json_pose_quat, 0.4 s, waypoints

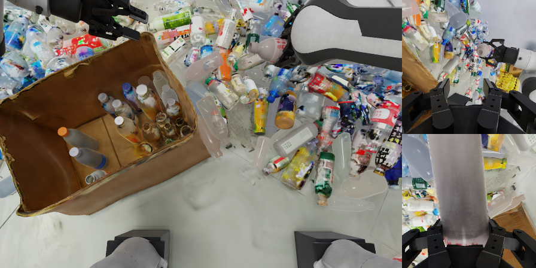R 564 -97 403, 17 22 -96, -98 13 -15, 53. L 540 254 528, -1 -85 -53, 2 -53 85, 52. Camera 172 104 938, 29 2 -96, 1 -100 -1
{"right": {"position": [0.564, -0.097, 0.403], "rotation": [0.140, -0.659, 0.739, 0.025], "gripper": 0.053}, "left": {"position": [0.540, 0.254, 0.528], "rotation": [0.487, 0.873, 0.004, -0.009], "gripper": 0.052}}

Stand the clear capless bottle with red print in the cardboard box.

{"right": {"position": [0.557, 0.033, 0.448], "rotation": [0.172, -0.672, 0.706, 0.143], "gripper": 0.014}, "left": {"position": [0.560, 0.244, 0.544], "rotation": [0.499, 0.867, -0.010, -0.010]}}
